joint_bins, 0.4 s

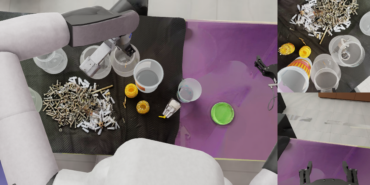R joints -9 8 22 -97 -11 28 41, 474 -316 217, 80 23 -56, 27 -96 0, 70. L joints -88 32 120 -82 55 -55 -28, 418 162 209, 0 0 -100, 53 85 0, 26. Camera 108 55 1270, 17 3 -99, 18 -98 0

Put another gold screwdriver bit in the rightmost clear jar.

128 128 128 128 128 128 128 255 130 117 144 140 135 140 146 85
